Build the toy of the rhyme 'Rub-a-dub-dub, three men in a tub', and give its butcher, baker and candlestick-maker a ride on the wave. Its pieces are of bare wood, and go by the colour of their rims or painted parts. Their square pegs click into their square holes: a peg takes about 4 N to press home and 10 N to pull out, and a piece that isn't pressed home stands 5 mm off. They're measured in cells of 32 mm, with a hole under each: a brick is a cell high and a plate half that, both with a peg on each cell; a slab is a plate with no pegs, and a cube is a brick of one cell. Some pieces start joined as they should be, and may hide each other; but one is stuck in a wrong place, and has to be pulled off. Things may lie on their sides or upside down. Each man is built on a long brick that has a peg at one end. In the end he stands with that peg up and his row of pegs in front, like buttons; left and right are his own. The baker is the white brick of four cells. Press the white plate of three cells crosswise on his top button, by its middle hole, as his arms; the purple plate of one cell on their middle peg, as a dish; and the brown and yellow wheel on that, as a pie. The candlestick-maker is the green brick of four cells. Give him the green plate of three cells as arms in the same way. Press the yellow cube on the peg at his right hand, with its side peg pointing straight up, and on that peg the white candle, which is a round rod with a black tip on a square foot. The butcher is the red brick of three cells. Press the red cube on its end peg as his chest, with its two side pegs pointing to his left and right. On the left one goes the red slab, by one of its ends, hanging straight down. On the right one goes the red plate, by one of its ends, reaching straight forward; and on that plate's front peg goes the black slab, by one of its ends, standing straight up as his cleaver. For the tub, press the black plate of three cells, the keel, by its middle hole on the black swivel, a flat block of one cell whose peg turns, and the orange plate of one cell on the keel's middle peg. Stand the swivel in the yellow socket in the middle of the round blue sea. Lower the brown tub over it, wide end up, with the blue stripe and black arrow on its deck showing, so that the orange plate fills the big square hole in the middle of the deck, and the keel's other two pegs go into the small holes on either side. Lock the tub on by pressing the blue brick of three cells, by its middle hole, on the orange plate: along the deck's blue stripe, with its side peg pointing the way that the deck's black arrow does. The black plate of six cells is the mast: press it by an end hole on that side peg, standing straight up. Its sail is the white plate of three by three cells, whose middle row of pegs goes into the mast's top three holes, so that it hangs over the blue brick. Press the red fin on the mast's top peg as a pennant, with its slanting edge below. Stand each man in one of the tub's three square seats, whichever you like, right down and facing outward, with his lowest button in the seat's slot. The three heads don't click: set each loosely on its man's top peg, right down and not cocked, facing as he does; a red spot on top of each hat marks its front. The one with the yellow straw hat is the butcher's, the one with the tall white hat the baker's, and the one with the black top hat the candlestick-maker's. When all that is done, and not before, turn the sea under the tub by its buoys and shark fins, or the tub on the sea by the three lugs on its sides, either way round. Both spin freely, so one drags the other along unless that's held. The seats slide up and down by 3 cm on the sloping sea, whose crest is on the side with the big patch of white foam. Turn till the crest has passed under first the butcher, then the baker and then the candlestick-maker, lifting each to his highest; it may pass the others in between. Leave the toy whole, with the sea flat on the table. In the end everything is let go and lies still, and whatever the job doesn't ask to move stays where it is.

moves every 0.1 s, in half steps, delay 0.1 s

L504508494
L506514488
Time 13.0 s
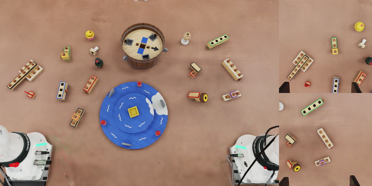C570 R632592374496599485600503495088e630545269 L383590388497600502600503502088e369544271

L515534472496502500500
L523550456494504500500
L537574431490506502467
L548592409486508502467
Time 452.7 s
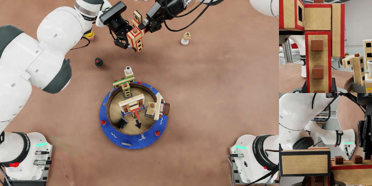C570 R498628359421515440510599511031e600569302 L498652356560497420421513440032e421605313

R500490498 L502512500
R500488498 L502512500
R500494498 L500514500
R500500500498500500490 L500514502
R500502500 L500514502
R500506500 L500514500
R500512502500500498490 L500514500
R500510502 L500512502
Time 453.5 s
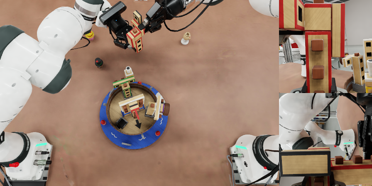C570 R498628359421515440510599511031e600569303 L498652356561497420421513440032e421605313

R500508500 L500510502
R500506500 L502508502
R502504500 L502506500
L502506500
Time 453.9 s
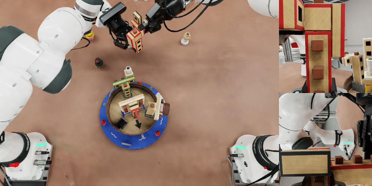C570 R498629359421515440510599511031e599569303 L498653356561498420421512440032e421605313

L502506500
L502506500
L502504500
L502504502
L502504502
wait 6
L500502500500500502523
L500502500500500502523
L500502500500500502523
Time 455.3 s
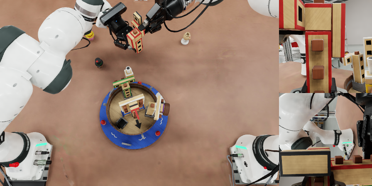C570 R498629359421515440511599511031e599569303 L498654356561498421422512439035e422605313

L498496496500502500517
R500506502 L496480492
R502512502 L498470492
R502512500 L496470494
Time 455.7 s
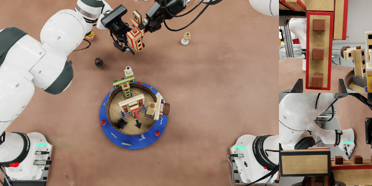C570 R498628359421515440510599512031e600569303 L499657357562500421422511439055e422607313

R502512500 L496474494
R500512502 L496480496
R500510502 L496486498
R500508502 L496492498
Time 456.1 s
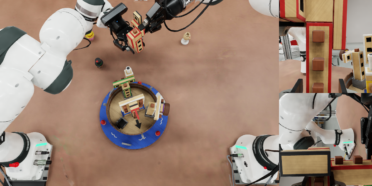C570 R498629359421515440511599511031e600569303 L499655356560500420421512440055e422606313

R500506504 L496496500
R500504504 L496498500
R498502504
L494498506
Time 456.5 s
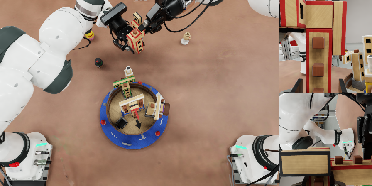C570 R498629359421515440511599510031e600569303 L498654356560500420421512440055e422606313

L492498510
L486498518
L484498522
L477498532
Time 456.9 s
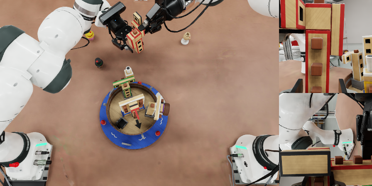C570 R498630359421515440511599511031e600569303 L497654358561499421421512439055e421606314

L473500541
L477502538
L481506532
L485512528500506502500
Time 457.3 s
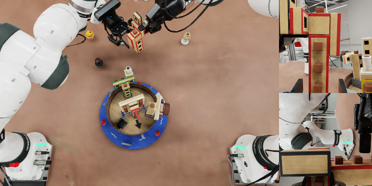C570 R498630359421515440511599511031e600569303 L492652363563498422423513437055e418606317

L488518524500506504500
L488520518488504512500
L488518514474502519500
L486514508459498529500
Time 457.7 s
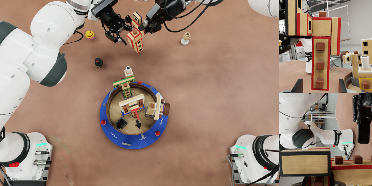C570 R498630359421515440511599511031e600569303 L490652366564498423423509437055e415607319

L484512502445494533500
L484508498435490539500
L486502496427486540500
R500502500504502502490 L488492496423482540500
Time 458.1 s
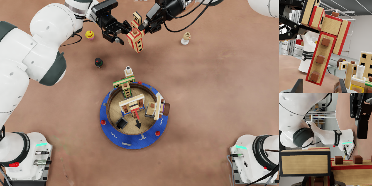C570 R498630359421515440511599511031e600569303 L486654366566490426425479437055e414607320

R502506500508504502490 L492482496421478540500
R504512498518508504490 L494478498419476538500
R506516494528512505490 L498478498419476538500
R510520488542518507490 L502480500417474538500
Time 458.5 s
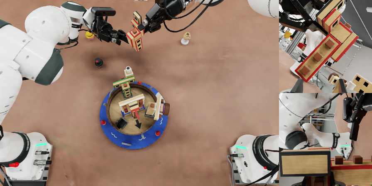C570 R498631361420517443509598517031e600569302 L483654365573478436437442448055e414601318

R514518482552522509490 L504484502417472538500
R518514476562526511490 L504486504417472536500
R521512472568528513490 L502486504415472536500
R525512467572530515490 L498484504415472534500
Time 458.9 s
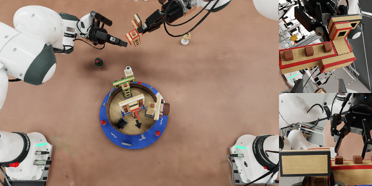C570 R497636363413526458507590542031e601563296 L481653363583471452455415473055e414591314

R529514465574530514490 L496484506415472532500
R531518465572530513490 L494484506417472528500e487414442
R531520465570528511490 L494484506419472526500e483418438
R529518465560524509490 L494486504428476521500
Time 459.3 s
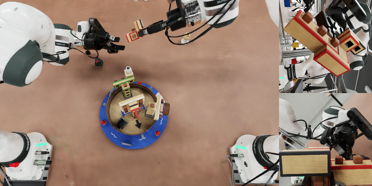C570 R498639364406530484510568572031e605554284 L480651361591470472471405508055e411580308

R527516465552520507490 L494488504436478519500
R523510470542514505490 L500486510450480515500
R521508474534510505490 L506484516460482513500
R516502476524506504490 L526482519476484508500
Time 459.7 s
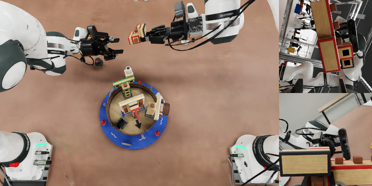C570 R500643362404527503516547587031e608551278 L479650358595473486479409535055e409571301

R514498478516506502490 L542480523486488504500
R510494480510504500490 L547484525492490502500
R508490478506502500490 L545490527494490502500
R508486478 L531496529496490502500e518504486
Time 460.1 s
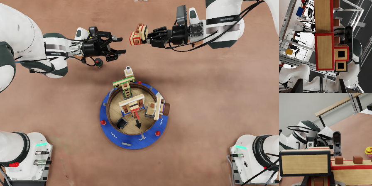C570 R501644362404525508518541590031e608550278 L484647356596474490481411541055e407567297

R508486478 L519498534496490502500e516506490
R508488478 L511498534498492502500
R508488480 L507500534498492502500
R506492484 L505502536498492502500
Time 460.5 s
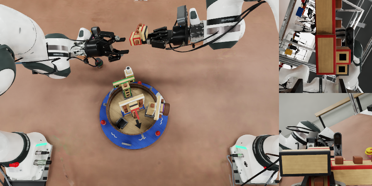C570 R501644361404525508518540590031e609550276 L486647356596474490480411541055e408567296

R504494492 L507502534498492502500
L507504528498494502500
L508504518
R498504504 L508506512
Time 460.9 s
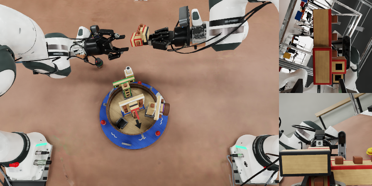C570 R502642359404525508518539590031e611549274 L486646359597475494479412542055e409567295

R498506504 L506506508
R498504504 L502508504
R498504504 L500508502
R498504504 L500508502
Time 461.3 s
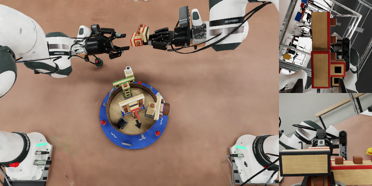C570 R502642359404525508518539590031e611549274 L487646360597475494480411542055e409567295

R498504504 L500504500
R498504504
R498504504
R498504504 L498496498
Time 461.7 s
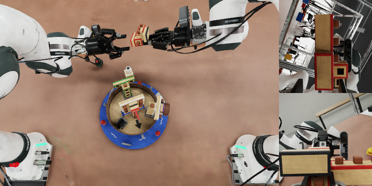C570 R502642359404525508518539590031e611549274 L487647361597476494480411542055e410568295

R496504504 L498496498
R496502504 L498496498
R496500506 L498496498
R496498506 L498496498
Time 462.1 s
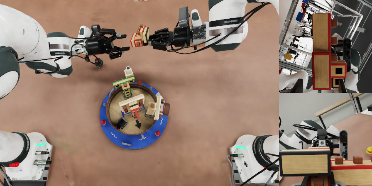C570 R502643359404526508518540590031e611549275 L487647360597476494480411542055e410568295

R496498504
R498498504
hold
hold
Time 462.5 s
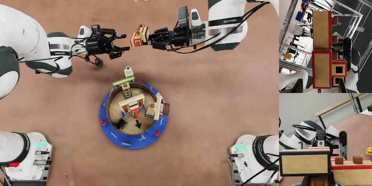C570 R502643359404526508518539590031e610549275 L487647360597475494480411542055e410568295

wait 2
L506496500500500498500
L516492502498500496500
L528490499
L538490497
L544492495
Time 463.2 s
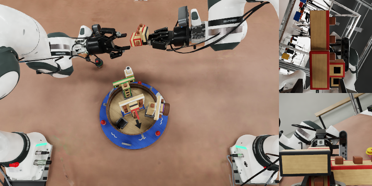C570 R502643360404526508518539590031e610549275 L488646361596473494478412542055e410568295

L538496497
L534498499
L532502501e514504488
L532502503e516504488
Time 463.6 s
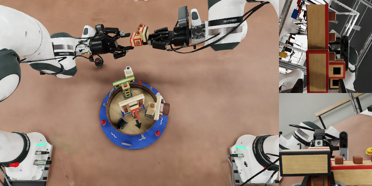C570 R502643360404526508518539590031e610549275 L492644360596471494477413543055e411568294

L528504501
L528506501500502506500
L528506503500502506500
L524506508502500506500
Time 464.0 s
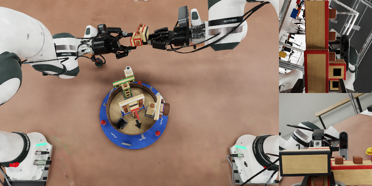C570 R502643360404525508518539590031e610549275 L495643359596471493477413543055e412568293

L520508508
L516510506
L514510506
L512512506
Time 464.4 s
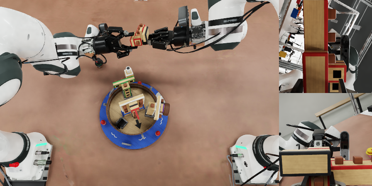C570 R502643360404525508518539590031e610549275 L496642359596471493477413543055e412568293

L510508504
L508506502
L504504502
hold
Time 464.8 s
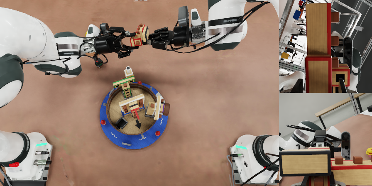C570 R502643360404525508518539590031e610549275 L497644360596473493479412542055e413568293

hold
hold
hold
hold
L498498498498500500460
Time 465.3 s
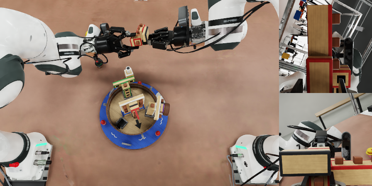C570 R502643360404525508518539590031e610549275 L497644360596474493479412542055e413568293

L498498498498500500460
L498498498500500500460
L498498498500500500462
L500498498500500500468
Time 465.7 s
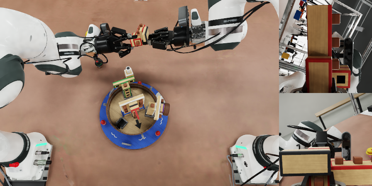C570 R502643360404525508518539590031e610549275 L497644360596474493479412542031e413568293

L500498498500500500468
L500498498500500500468
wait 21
R500500498500500500524
R500500498500500500524
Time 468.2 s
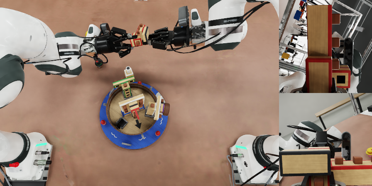C570 R502643360404525508518539590031e610549275 L497644360596474494479412542031e413568293

R500500498500500500524
R500500498500500500517
R500500498500500500505
hold
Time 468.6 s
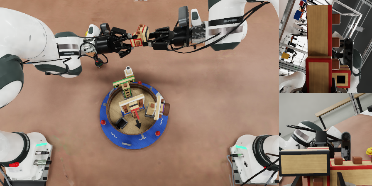C570 R502643360404525508518539590055e610549275 L497644360596474494479412543031e413568292

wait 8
R506496500
R514494500
R524492500
R532490497
R546486497
R556482495
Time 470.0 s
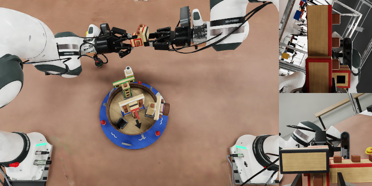C570 R504642359404525509518540590055e611549274 L497644360596474494479412543031e413568292

R554482493
R548484493
R542486491 L498500500498502502490
R538488491 L498500500496504504490
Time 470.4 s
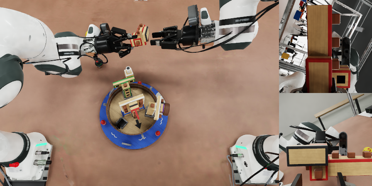C570 R510641359404525509519539590055e615547272 L497644360596474494479412543031e413568292

R556484493500496498500 L498500500488510514490
R574478492 L498500504482516520490
R580474492508490486485 L500498508473522533490
R576468488516486476485 L504496510467528541490
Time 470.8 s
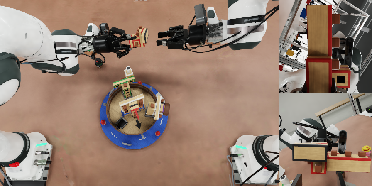C570 R517640358404526508517537591055e619546269 L496645359597480490487413548031e411567292

R554458485525478463485 L508496510461534551490
R536452483535472453500 L510498510457536555490
R512450486541470445500 L512502510457538557490e520514500
R492448494547468443500 L514506510455538559490e532530509
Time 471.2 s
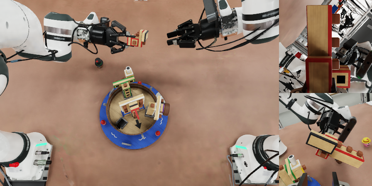C570 R526636355410543499510522597040e625544263 L494644359597499475516425564031e408564291

R474452499549468441500 L516514510455540561490
R464458503549466441500 L518524510455542563490
R460462507549466441500 L518532510457544561490
R458464511549466441500 L514538512457544561490
